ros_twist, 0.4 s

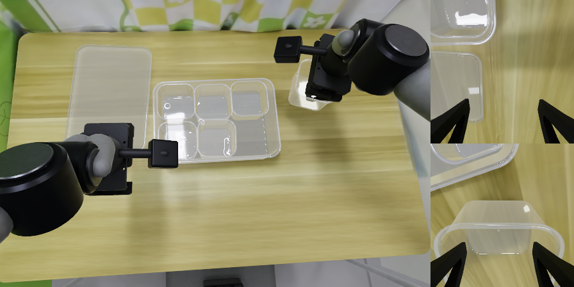R 475 -173 127, 1 1 -100, 96 -29 0, 64. L 321 213 143, 0 0 -100, -100 2 0, 68. Camera 254 71 623, 20 -6 -98, -5 -100 5

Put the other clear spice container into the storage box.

right_twist: {linear: {x: -0.026, y: 0.039, z: 0.006}, angular: {x: 0.01, y: -0.01, z: 0.09}}
right_gripper: {position: 0.071}
left_twist: {linear: {x: 0.018, y: 0.032, z: -0.026}, angular: {x: 0.01, y: 0.00, z: -0.04}}
left_gripper: {position: 0.053}
